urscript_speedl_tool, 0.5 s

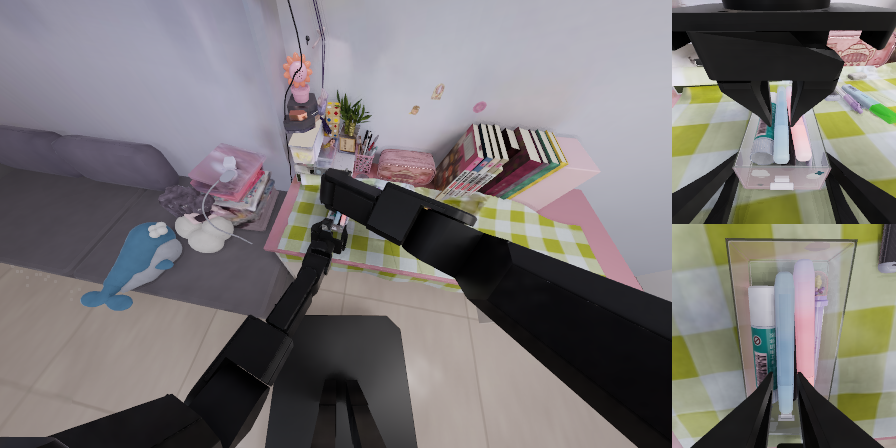R 11 552 378, 3 100 9, 95 0 -32, 21. L -4 563 327, 30 25 92, 95 0 -31, 71. Base. Camera 598, 0 86 51, 100 0 0

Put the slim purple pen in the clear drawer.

speedl(in_tool([-0.017, 0.005, -0.025, 0.03, -0.08, -0.04]), a=5) # right
rq_move(202) # right
speedl(in_tool([0.000, 0.000, 0.000, 0.00, 0.00, 0.00]), a=5) # left
rq_move(102) # left
set_base([0.000, 0.000, 0.004])
